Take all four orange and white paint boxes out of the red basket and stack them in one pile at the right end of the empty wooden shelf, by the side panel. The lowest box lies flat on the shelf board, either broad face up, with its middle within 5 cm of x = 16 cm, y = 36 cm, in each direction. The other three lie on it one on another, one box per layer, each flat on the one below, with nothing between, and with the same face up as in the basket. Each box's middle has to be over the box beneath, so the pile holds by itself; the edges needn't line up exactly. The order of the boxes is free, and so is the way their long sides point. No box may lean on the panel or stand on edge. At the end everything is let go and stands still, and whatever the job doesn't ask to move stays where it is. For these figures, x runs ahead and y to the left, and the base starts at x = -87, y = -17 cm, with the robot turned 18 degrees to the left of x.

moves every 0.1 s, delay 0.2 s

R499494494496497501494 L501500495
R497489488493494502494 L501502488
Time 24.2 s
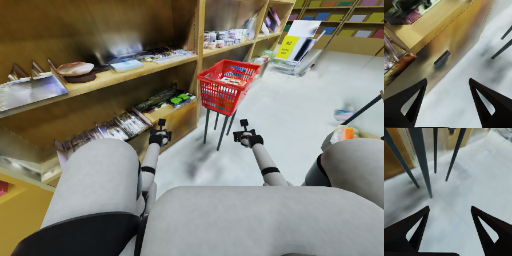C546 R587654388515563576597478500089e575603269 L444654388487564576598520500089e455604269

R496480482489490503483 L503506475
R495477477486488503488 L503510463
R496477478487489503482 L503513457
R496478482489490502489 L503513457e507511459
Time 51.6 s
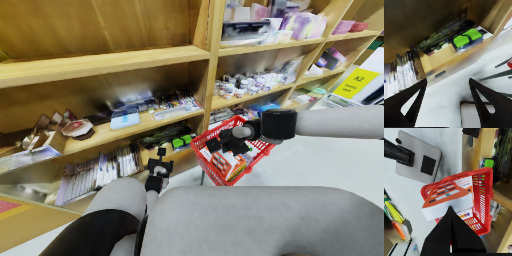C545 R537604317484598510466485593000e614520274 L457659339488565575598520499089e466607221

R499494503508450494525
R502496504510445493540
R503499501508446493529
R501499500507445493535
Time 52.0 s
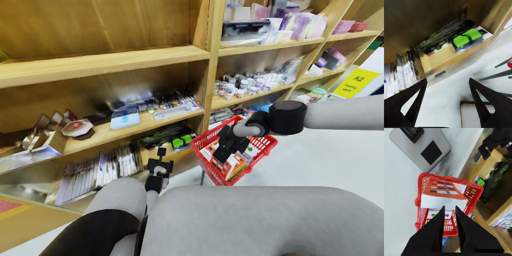C545 R536600317485598511424482563022e612510269 L457659339488565575598520499089e466607221

R497497503508444495522
R496497502508444495511
R497498500507444495500
R495498499504467497500
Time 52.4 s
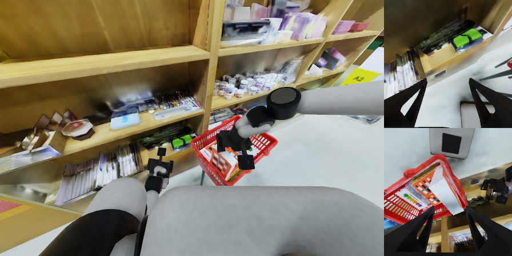C545 R539600318488599511403490477067e610509273 L457659339488565575598520499089e466607221

R495499498500491500500
R497501497
R498500498
R498500498
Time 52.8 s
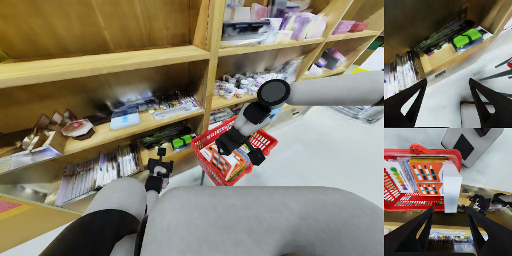C545 R538599319488599512419497441068e607510277 L457659339488565575598520499089e466607221

R497500498
R497500498
R498500498
R498499498
R498500498
R497500498
R497499498
R498499498
R498500498
R497500498
R497499498
R497500498
R498500498
R498499498
R498500498
R497500498
R497500498
R498499498
R498499498
R498500498
R498509496499501499500
R498517494499502498500
R498519493499502497500
R497514495
R497510499
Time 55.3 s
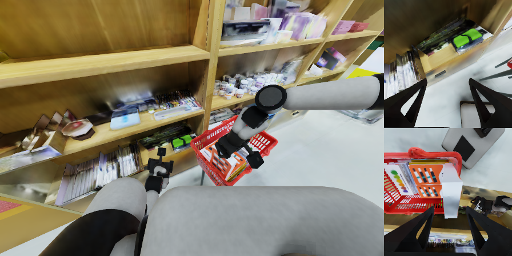C545 R539604317491599511418499443068e607511279 L457659339488565575598520499089e466607221

R498509500
R499509500
R498508499
R498505499
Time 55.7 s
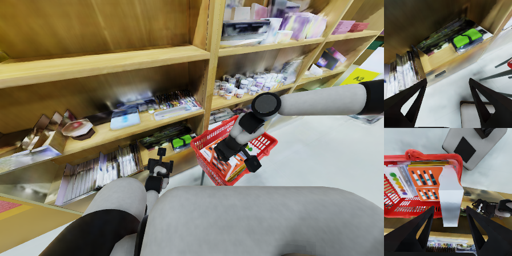C545 R539608317492599511418500443068e607514281 L457659339488565575598520499089e466607221

R497505499
R498506501
R497506500
R497503499499500501494
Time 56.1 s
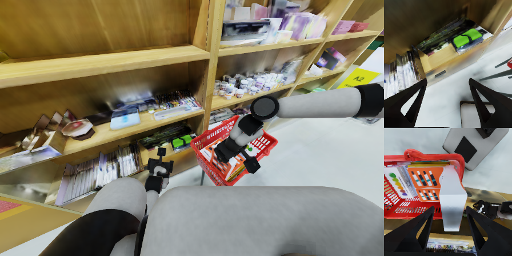C545 R540611317492599511418500443068e607515281 L457659339488565575598520499089e466607221

R496500498499500501494
R497499499499500501488
R497499499500500501488
R497499499500500501488
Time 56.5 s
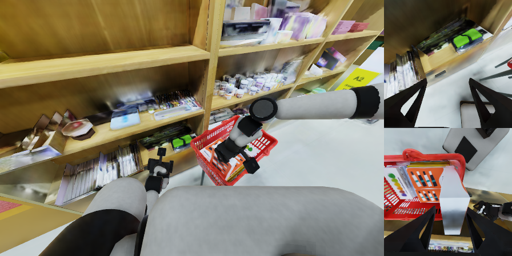C545 R540612317492599511418500443060e607516282 L457659339488565575598520499089e466607221

R496499498499500502488
R496499498499500501488
R497499498500500501488
R498499499500500501488
